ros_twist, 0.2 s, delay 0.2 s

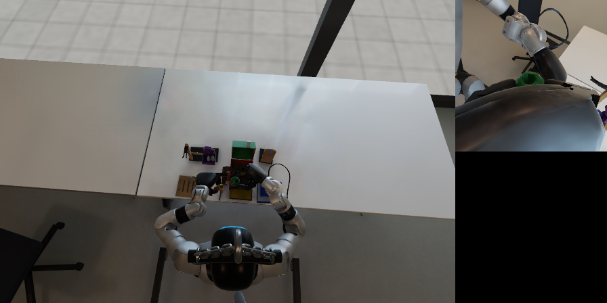R 285 -10 254, -35 88 -33, 86 44 26, 35, tips -30 60 135, -30 99 127, -56 38 53. L 285 67 134, -16 -50 -85, 96 -28 -2, 16, tips 28 71 127, 28 93 123, 58 42 50. Camera 26 15 1137, 40 1 -92, 3 -100 0

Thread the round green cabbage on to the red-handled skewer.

right_twist: {linear: {x: 0.000, y: 0.004, z: -0.001}, angular: {x: 0.02, y: 0.02, z: -0.04}}
right_gripper: {position: 0.000}
right_thumb: {thumb_x: 0.000, thumb_y: 0.000, thumb_z: 0.000}
right_index: {index_x: 0.000, index_y: 0.000, index_z: 0.000}
right_middle: {middle_x: 0.000, middle_y: 0.000, middle_z: 0.000}
left_twist: {linear: {x: 0.003, y: 0.000, z: 0.004}, angular: {x: 0.00, y: -0.02, z: 0.00}}
left_gripper: {position: 0.000}
left_thumb: {thumb_x: 0.000, thumb_y: 0.000, thumb_z: 0.000}
left_index: {index_x: 0.000, index_y: 0.000, index_z: 0.000}
left_middle: {middle_x: 0.000, middle_y: 0.000, middle_z: 0.000}
